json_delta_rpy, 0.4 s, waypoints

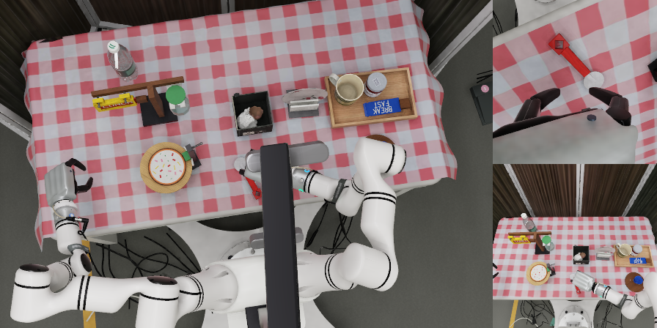R 298 -30 89, 12 10 -99, 35 93 14, 38, tips 2 70 130, 4 130 137, -8 89 82, -26 88 79, -46 93 78. L 349 425 177, 25 -54 -80, 91 41 0, 23, tips -3 72 131, -1 119 138, 9 85 83, 27 86 78, 45 93 75. Camera 37 37 1814, 17 -2 -99, -14 -99 0

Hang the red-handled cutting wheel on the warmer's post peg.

{"right": {"position": {"x": -18.9, "y": 6.2, "z": -32.3}, "rotation": {"roll": -8.6, "pitch": -9.2, "yaw": 28.0}, "grip": 0.34, "index": {"index_x": 0.0, "index_y": 0.7, "index_z": 0.2}, "middle": {"middle_x": 0.0, "middle_y": 0.0, "middle_z": 0.1}, "little": {"little_x": 0.0, "little_y": 0.0, "little_z": 0.1}}, "left": {"position": {"x": 1.8, "y": 10.4, "z": 26.2}, "rotation": {"roll": 20.1, "pitch": -16.0, "yaw": -11.4}, "grip": 0.29, "thumb": {"thumb_x": 0.0, "thumb_y": 0.8, "thumb_z": -0.2}, "index": {"index_x": 0.0, "index_y": -0.8, "index_z": -0.3}, "little": {"little_x": 0.0, "little_y": 0.0, "little_z": -0.1}}}
